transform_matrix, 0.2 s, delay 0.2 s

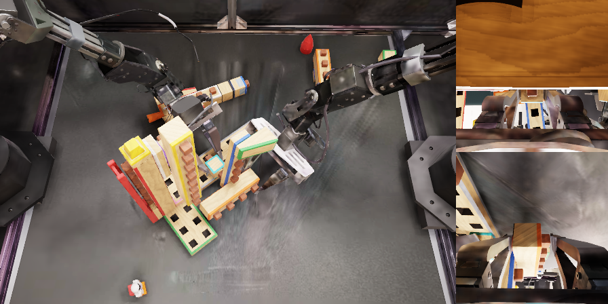R -5 -44 36, -39 48 -79, -77 -64 -2, 43. L 33 34 31, -68 -54 -50, 62 -78 0, 31. Camera -254 2 729, 41 0 -91, 1 -100 0
right matrix: 0.515 -0.765 -0.386 -0.005 -0.595 -0.643 0.482 -0.044 -0.617 -0.018 -0.787 0.036; gripper: 0.043
left matrix: 0.385 0.624 -0.680 0.033 0.311 -0.781 -0.541 0.034 -0.869 -0.003 -0.495 0.031; gripper: 0.031

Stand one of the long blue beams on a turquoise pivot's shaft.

right matrix: 0.504 -0.770 -0.391 -0.002 -0.608 -0.638 0.473 -0.042 -0.614 -0.001 -0.790 0.030; gripper: 0.000
left matrix: 0.384 0.625 -0.679 0.033 0.311 -0.780 -0.542 0.034 -0.869 -0.004 -0.494 0.031; gripper: 0.000
